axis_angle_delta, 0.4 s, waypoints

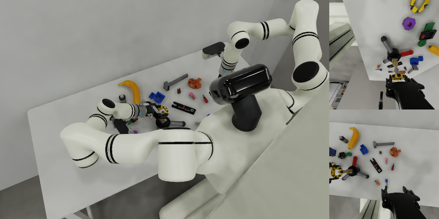R 286 -192 187, 5 0 -100, 1 -100 0, 61. L 336 76 155, 9 -74 -67, 99 12 1, 49. Camera -176 348 1035, 48 -27 -83, -49 -87 0

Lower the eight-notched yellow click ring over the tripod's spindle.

left position: 0.1 -0.1 -1.1; rotation: 0.02 0.96 0.28 0.1; gripper: 0.6
